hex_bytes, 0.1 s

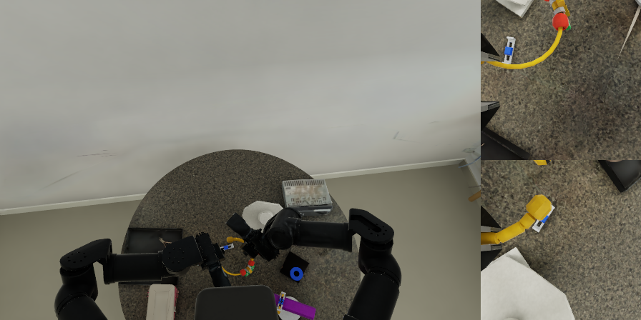R 36 1237 327, -21 94 25, 67 -5 74, 12. L -87 1210 262, 1 100 7, -90 4 -43, 43. Camera 1388, 1 88 48, 100 -1 0

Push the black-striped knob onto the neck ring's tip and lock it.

7D58487DA79187289DFFF7F280980E8588967758EE
